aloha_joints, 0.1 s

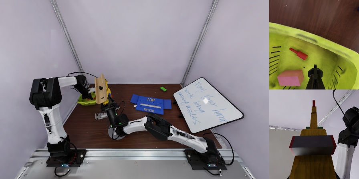R joints 74 165 124 85 38 116, 273 195 222, 73 38 56, -11 89 -45, 44. L joints 5 116 89 -49 9 74, 439 411 64, 25 -14 -96, -92 -36 -18, 4. Camera -171 0 651, 78 1 -63, 0 -100 -1
[0.087, 2.026, 1.548, -0.856, 0.164, 1.287, 0.05, 1.298, 2.874, 2.166, 1.487, 0.655, 2.029, 0.47]

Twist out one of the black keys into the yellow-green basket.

[0.075, 2.046, 1.530, -0.840, 0.140, 1.270, 0.00, 1.298, 2.874, 2.166, 1.487, 0.655, 2.029, 0.00]
